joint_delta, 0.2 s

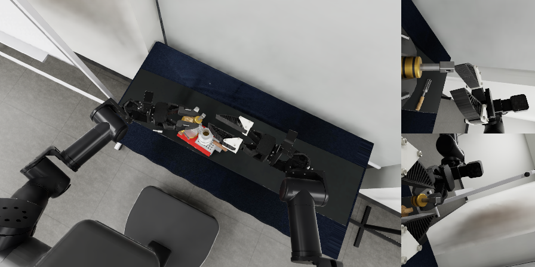R joints -47 -42 61 -68 -63 1 64, 519 -9 351, 8 99 -12, 95 -11 -30, 44. L joints -19 31 -28 -78 30 1 -52, 508 60 301, 35 -92 -17, -92 -37 11, 30. Camera 273 -83 1174, 22 12 -97, 45 -89 -1

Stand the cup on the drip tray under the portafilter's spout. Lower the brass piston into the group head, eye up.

R500500500501500499500482 L500500500500500500500470
